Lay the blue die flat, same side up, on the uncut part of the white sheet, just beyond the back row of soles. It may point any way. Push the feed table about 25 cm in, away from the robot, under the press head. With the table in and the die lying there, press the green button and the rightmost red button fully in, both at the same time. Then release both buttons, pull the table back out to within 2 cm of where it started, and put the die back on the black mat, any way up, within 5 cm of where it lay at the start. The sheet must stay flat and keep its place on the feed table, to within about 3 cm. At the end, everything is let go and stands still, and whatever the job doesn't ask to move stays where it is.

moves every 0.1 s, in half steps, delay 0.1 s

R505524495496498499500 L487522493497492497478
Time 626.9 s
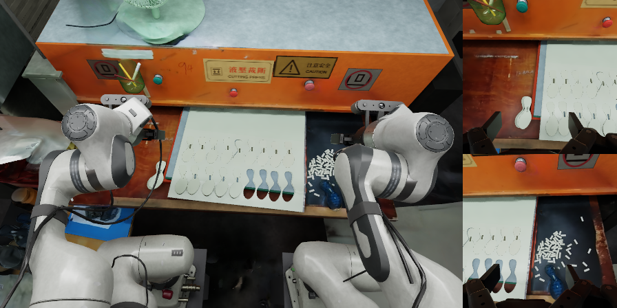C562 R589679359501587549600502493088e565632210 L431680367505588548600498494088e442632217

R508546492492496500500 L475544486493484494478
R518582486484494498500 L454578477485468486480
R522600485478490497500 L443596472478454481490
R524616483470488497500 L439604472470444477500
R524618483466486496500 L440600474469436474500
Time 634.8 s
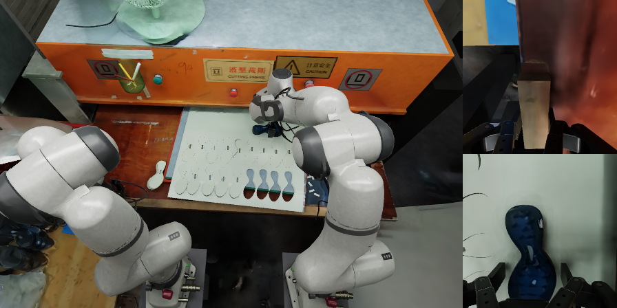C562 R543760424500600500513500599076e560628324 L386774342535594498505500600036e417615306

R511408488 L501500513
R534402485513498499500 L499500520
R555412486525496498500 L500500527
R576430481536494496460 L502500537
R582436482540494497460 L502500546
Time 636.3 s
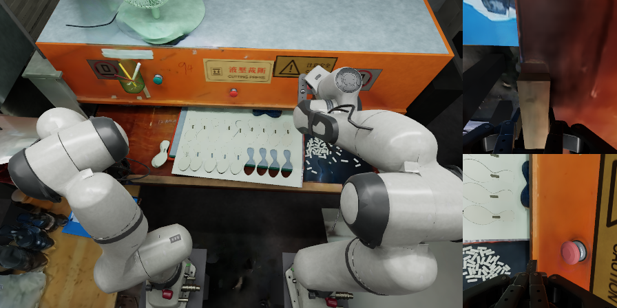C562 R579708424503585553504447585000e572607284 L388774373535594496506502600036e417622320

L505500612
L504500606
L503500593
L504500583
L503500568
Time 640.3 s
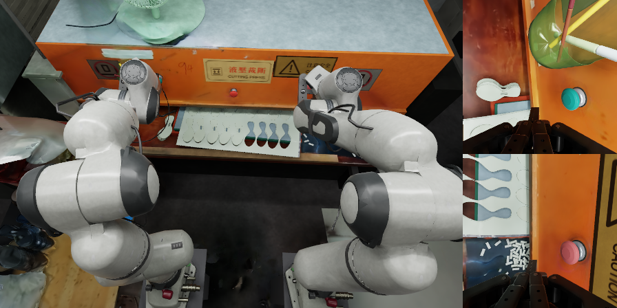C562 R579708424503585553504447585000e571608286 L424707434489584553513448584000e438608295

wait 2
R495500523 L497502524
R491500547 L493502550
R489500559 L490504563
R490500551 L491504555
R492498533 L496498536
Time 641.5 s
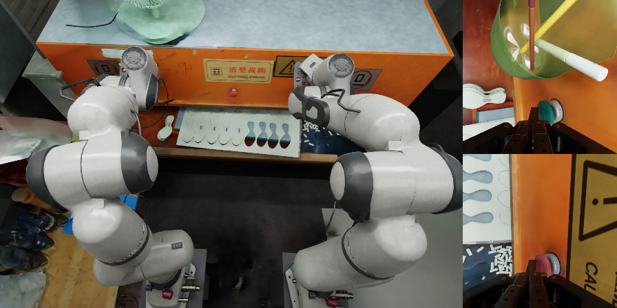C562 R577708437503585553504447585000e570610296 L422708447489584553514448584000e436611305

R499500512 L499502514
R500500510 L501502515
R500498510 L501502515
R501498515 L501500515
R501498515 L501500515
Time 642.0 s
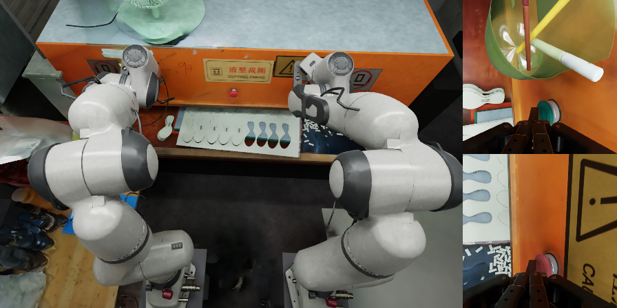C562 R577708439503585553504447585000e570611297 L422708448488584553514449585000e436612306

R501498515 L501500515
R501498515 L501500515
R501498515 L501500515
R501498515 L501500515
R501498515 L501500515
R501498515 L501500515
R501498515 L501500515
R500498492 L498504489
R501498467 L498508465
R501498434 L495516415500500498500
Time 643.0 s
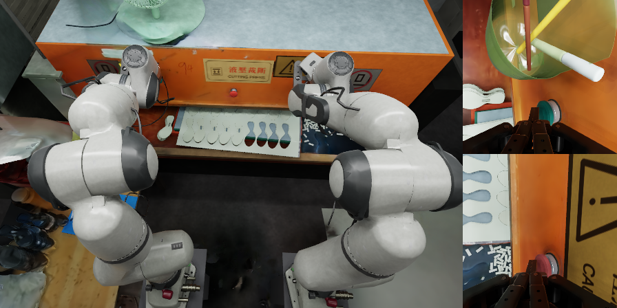C562 R576709437503585553504447585000e570610294 L421709446488584553514449585000e436611303

R503496415 L492516383497500497500
R495502417494502501540 L480530374485502486540
R485514423487502501540 L470546382474504478540
R461530454479502501540 L451568417468506470540
R445540479477504501540 L436584440464504469540
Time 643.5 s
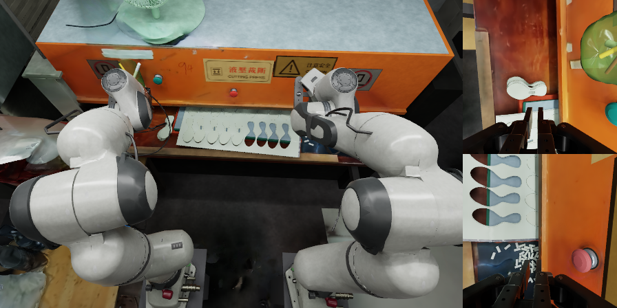C562 R573711417502589546505454589021e571607284 L414719415501593537508463592019e436608293

R437548504473504502540 L424596466461504466537
R442548511473504502540 L421596480461506466529
R444546512471504502536 L425596485466506470520
R440544511471504502527 L430598484469504472511
R440546513471504502518 L449600490480502481500
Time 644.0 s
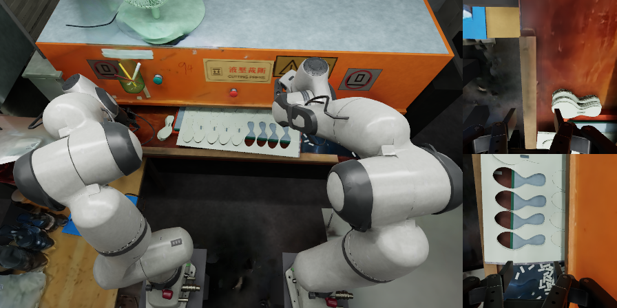C562 R556725418502598521509479597067e567611297 L394746405529596503505495600057e425617314

R442546513473504502509 L464600498489502487500
R450552513477504503500 L485590503497500495500
R458554515479504501500 L493580505
R476554517485504501500 L499562506
R483548519492502500500 L501552504
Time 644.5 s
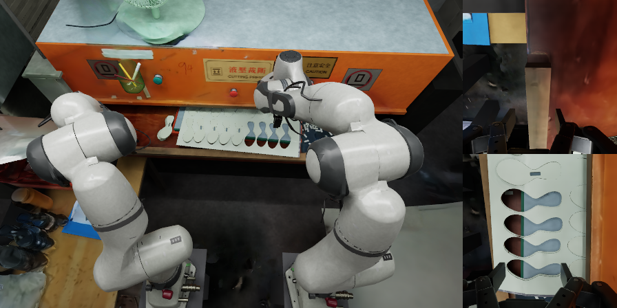C562 R544739421500600503512497599076e563619313 L389768404534594498505501600057e417629328

R493538513 L501534506500500498490
R498532510 L501522506500500498490
R500522508 L501510506502500498485
R501516506 L501504504502500498493
R501504504 L502502502502500498491
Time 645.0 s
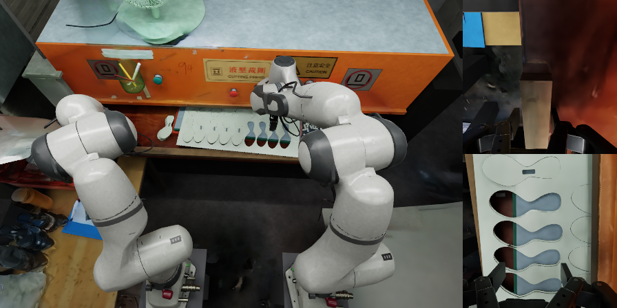C562 R543748423500600500512500599076e561624320 L389774404534594498505501600042e415633331

hold
L500502498500500498493
L500502490
L500502484500502500488
L499502477500502500488
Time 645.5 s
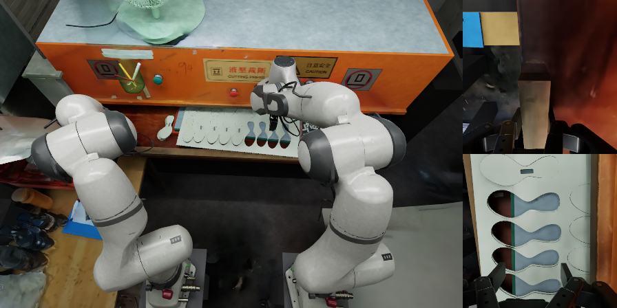C562 R543748424500600500512500599076e561625321 L389774405534594498505500600036e415633331

L500502465500502498476
L498502454498500498476
L499502442497500497463
L497502434497500497463
L497502423497502497463
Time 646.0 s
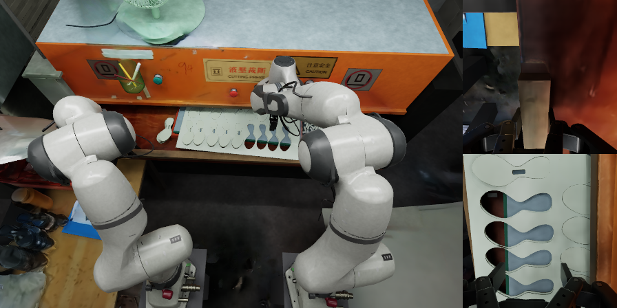C562 R543748424500600500512500599076e561625321 L389774400534594500505498600036e415630329

L496502419
L496502411
L497502407
L495502398
L496502392
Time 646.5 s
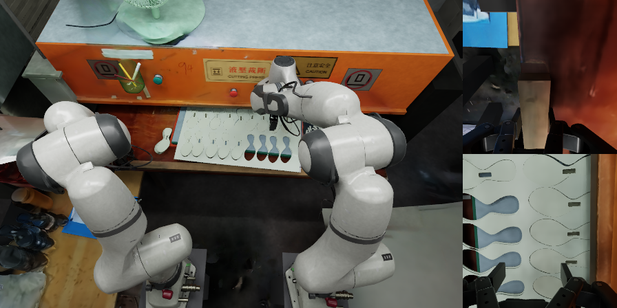C562 R543748424500600500512500599076e561625321 L388774383534594500505498600036e416624321

L496502384
L495502380
L494502384
L494502390
L495502405
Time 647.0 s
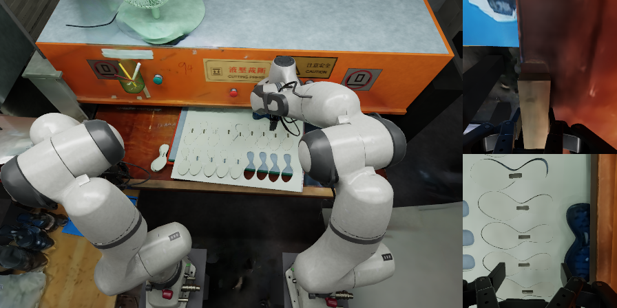C562 R543748424500600500512500599076e561625321 L387774359535594499505499600036e416618312

L496502417
L497502432
L497502442
L498502456
L498502463
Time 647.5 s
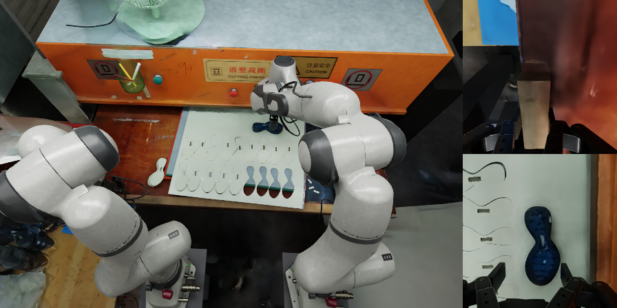C562 R543748424500600500512500599076e561625321 L386774345535594499505499600036e417615306

L499502477
L499502485
L500502492
L500502492
L500502492
L500502492
L500502492
L500502492
R500524500 L501502496498500500522
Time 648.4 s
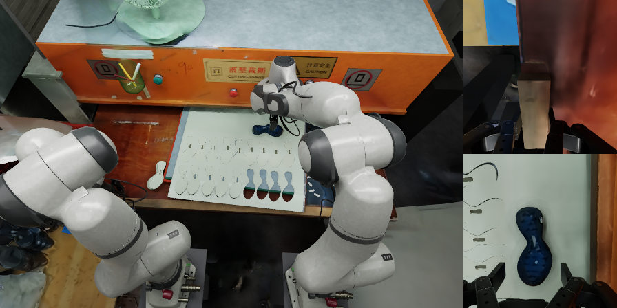C562 R543748424500600500512500599076e561625321 L386774342535594499505499600036e417614304

R500550500 L500500498498500500522
R500566502 L500486498498500500522
R499562504 L500472502500500500516
R499538504 L500442502500500500507
R499524504 L500426498
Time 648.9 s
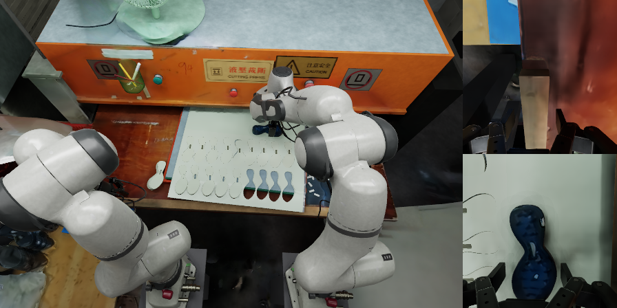C562 R543760423500600500512500599076e560629325 L386770342535594498505500600058e419613301

R499512504 L500410498
R499504504 L500404498
R499502504500500500460 L500424498
R499502504500500500460 L500446498
R500502502500500500460 L498480498
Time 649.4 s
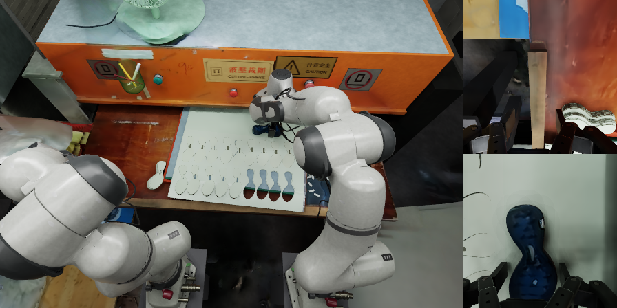C562 R543763423500600500512500599063e560630326 L386747342535594498505500600058e429607283

R500502502500500500460 L498494502
R500484500500500500460
R502466500500500500460
R520446474
R539438445
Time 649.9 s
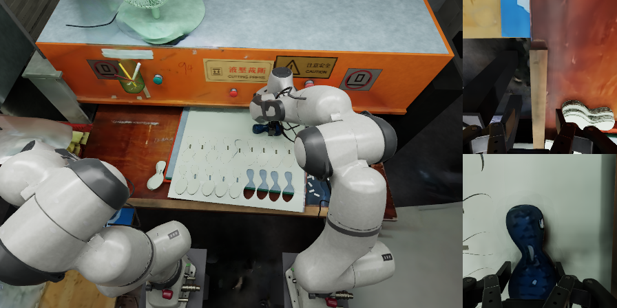C562 R544757423500600500512500599063e562627323 L386747342535594498505500600058e430607282

R564462410498516500490
R572486400498532498490
R575500398499546496490
R570498399497556495490
R569492405497558495490
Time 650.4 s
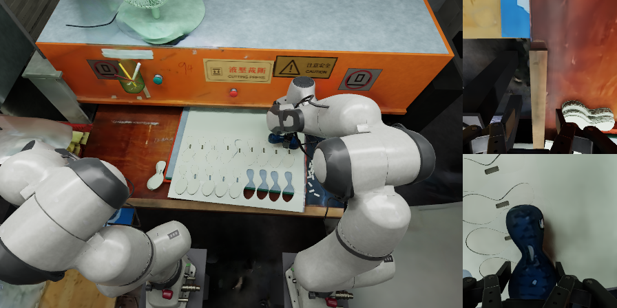C562 R563753397502600496545503589063e567615307 L386747342535594498505500600058e430607282

R566494410497558495490
R563496412497560495490
R563496412497560495490
R566494408497558493490
R569496403495558493490
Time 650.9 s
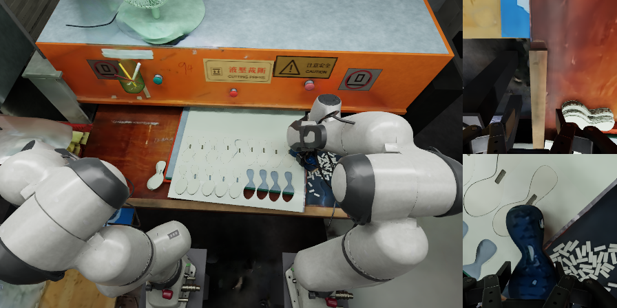C562 R581753374503599490587502550063e572609291 L386747342535594498505500600058e430607282

R572496400497552495490
R574496400498546498490
R572510402500526498490
R567526407500508498490
R543552440
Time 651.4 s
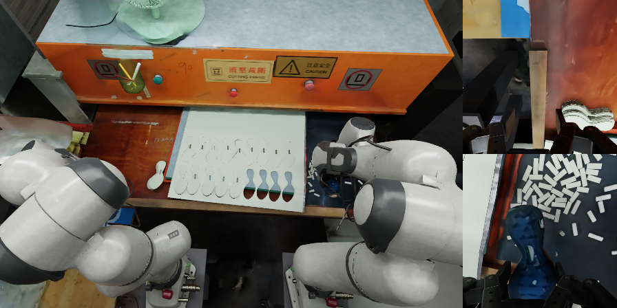C562 R598754350502599486598500519063e576607278 L386747342535594498505500600058e430607282

R523566470
R505560497
R500542502
R499512504
hold
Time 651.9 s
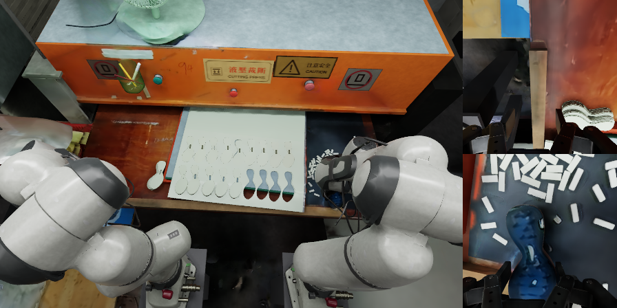C562 R603767343503599486598500518063e578608287 L386747342535594498505500600058e430607282

hold
hold
hold
R498504502
R498512502
R500516500
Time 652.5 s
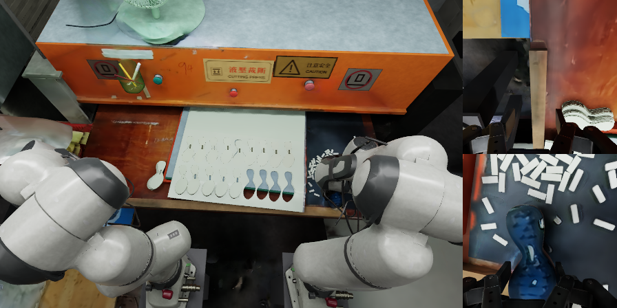C562 R603768343503599487598500518063e578608288 L386747342535594498505500600058e430607282

R502516500
R502508502
R500506502
R500504502
hold
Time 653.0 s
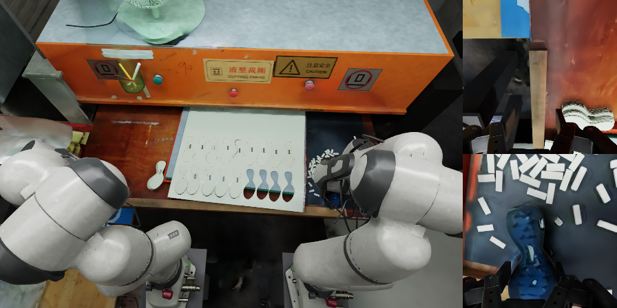C562 R603770343503599487598500518063e578609291 L386747342535594498505500600058e430607282

R500502502500500500514
R500502502500500500514
R500490500500500500514
R500476500500500500507
R500448498
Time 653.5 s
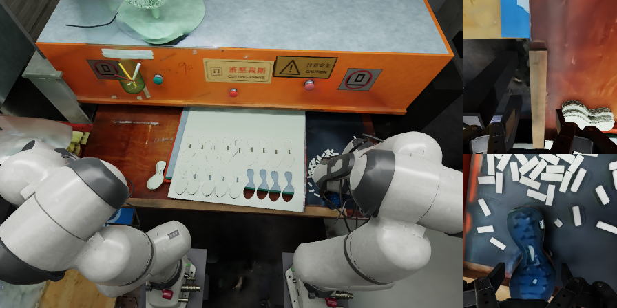C562 R603769344503599487598500518077e578609289 L386747342535594498505500600058e430607282

R501428496
R502416492
R500416492
R501434494
R501452496
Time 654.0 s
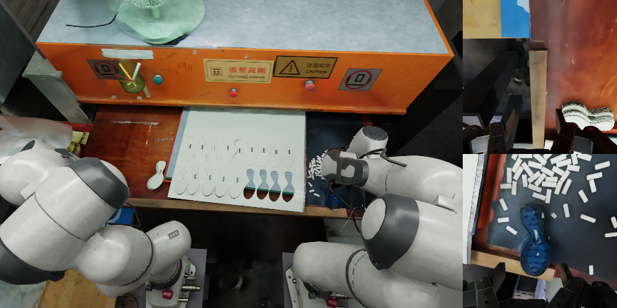C562 R602748344502599488598500518076e576606267 L386747342535594498505500600058e430607282

R503480497
R501496496
R503502497
hold
hold
hold
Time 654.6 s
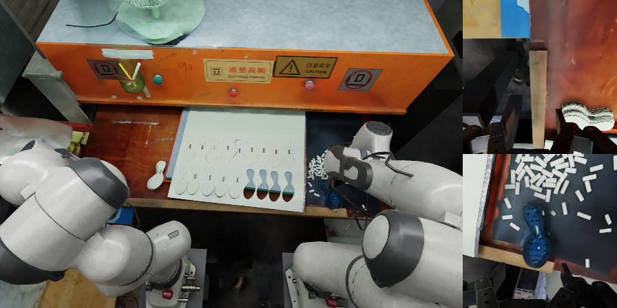C562 R603746343502599487598500518076e575606262 L386747342535594498505500600058e430607282

hold
hold
hold
hold
hold
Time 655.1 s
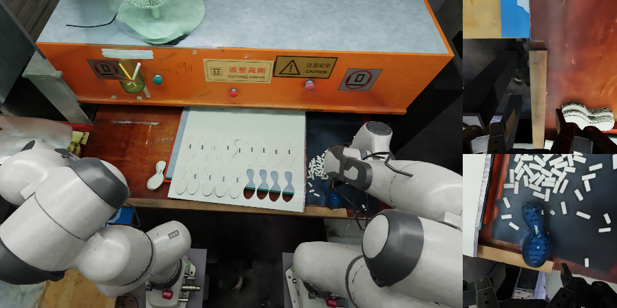C562 R603746343503599487598500518076e575606262 L386747342535594498505500600058e430607282

hold
hold
hold
hold
hold
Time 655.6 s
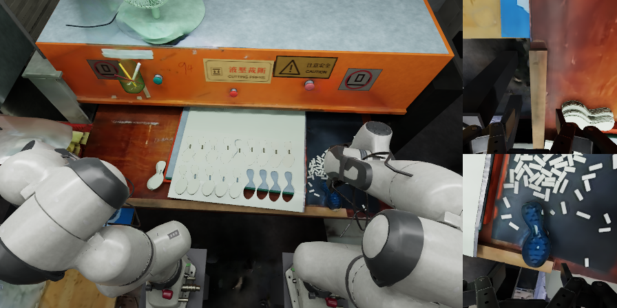C562 R603746343503599487598500518076e575606262 L386747342535594498505500600058e430607282

hold
hold
hold
hold
hold
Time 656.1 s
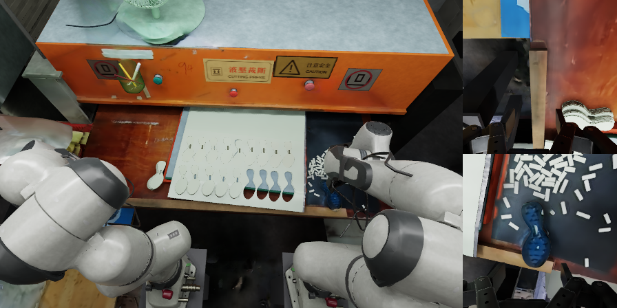C562 R603746343503599487598500518076e575606262 L386747342535594498505500600058e430607282

done
